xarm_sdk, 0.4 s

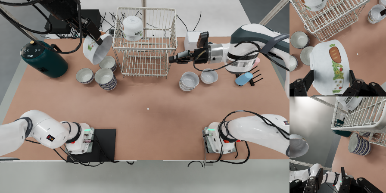R 346 -119 436, 7 96 -27, 33 -27 -90, 39. L 294 212 625, 15 -18 -97, -58 -81 6, 73. Camera -55 18 936, 36 1 -93, -1 -100 -2
right.set_servo_cartesian([346.0, -118.9, 435.7, -106.4, -19.8, 1.4])
right.set_gripper_position(372)
left.set_servo_cartesian([294.4, 212.4, 625.2, 176.6, -13.0, -34.7])
left.set_gripper_position(690)

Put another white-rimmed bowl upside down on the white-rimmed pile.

right.set_servo_cartesian([336.4, -178.9, 397.4, -119.2, -16.7, 6.0])
right.set_gripper_position(381)
left.set_servo_cartesian([313.5, 223.0, 616.4, 184.4, -6.4, -44.8])
left.set_gripper_position(312)
